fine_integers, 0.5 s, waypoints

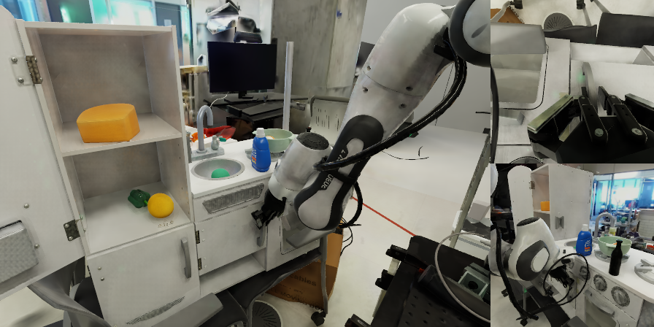R 705 -19 112, 45 -7 -89, 16 99 0, 24. Camera 273 515 606, 63 -67 -40, -73 -69 0
70491,-1860,11248,2110,26651,-510,2379

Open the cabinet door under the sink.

68912,-1127,11247,3143,26690,-686,10
